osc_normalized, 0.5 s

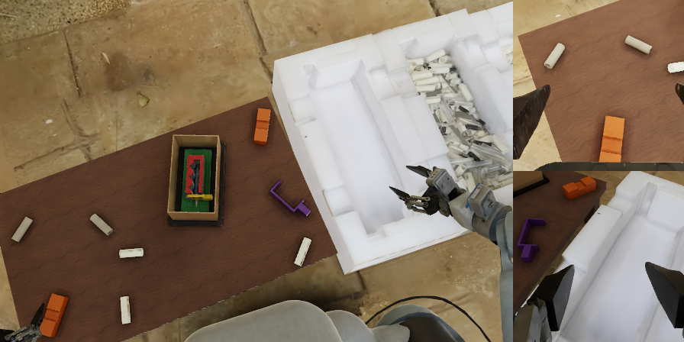R 313 -415 370, 69 37 -62, 52 -85 8, 63. L 296 461 362, 75 -29 -60, -37 -93 -1, 101. Camera 98 -5 1447, 29 -9 -95, -29 -96 0

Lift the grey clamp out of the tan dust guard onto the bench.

[0.139, 0.312, -0.065, -0.208, 0.000, 0.382, -0.13, 0.000, 0.000, 0.000, 0.000, 0.000, 0.000, -1.00]
